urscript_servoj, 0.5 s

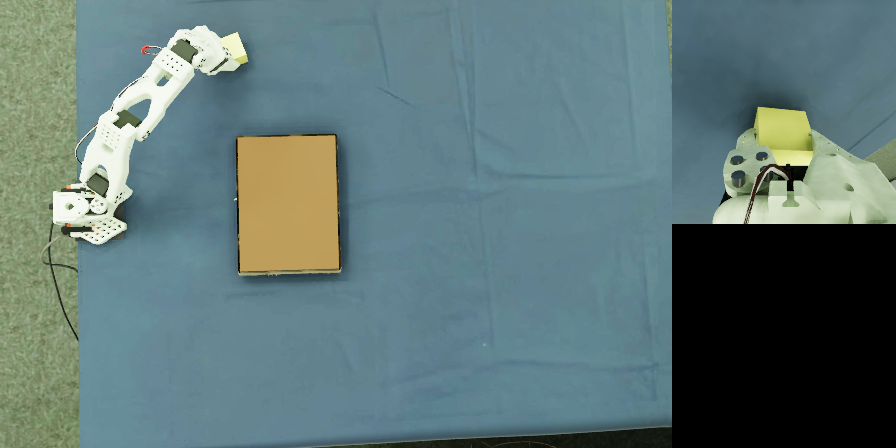R joints -54 43 -32 55 -108, 197 255 20, 25 33 -91, -56 81 15, 36. Camera 334 -131 1209, 3 8 -100, 100 -3 3
servoj([-0.9361, 0.7426, -0.5584, 0.9560, -1.8861])
rq_move(175)

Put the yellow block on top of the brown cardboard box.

servoj([-0.9261, 0.6956, -0.5415, 0.9807, -1.8853])
rq_move(205)
